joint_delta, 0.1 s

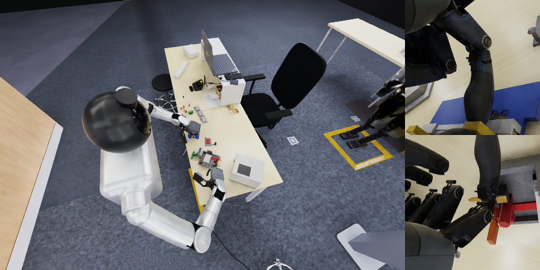R joints -42 -34 67 -82 30 26 -29, 322 -159 71, -31 13 -94, 40 92 0, 37, tips 22 90 51, 6 151 132, -22 87 78, -43 102 82, -63 120 75. L joints -14 27 -40 -89 -61 -27 2, 352 229 19, 5 12 -99, -87 50 1, 4, tips 21 -61 65, 13 -121 128, -18 -101 59, -38 -117 63, -56 -130 67. Camera 177 -462 1081, 19 52 -83, 94 -34 0

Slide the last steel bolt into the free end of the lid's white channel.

R500500500500500500500502t500500500i500499500 L499502501502501501498496t500500499i500500500
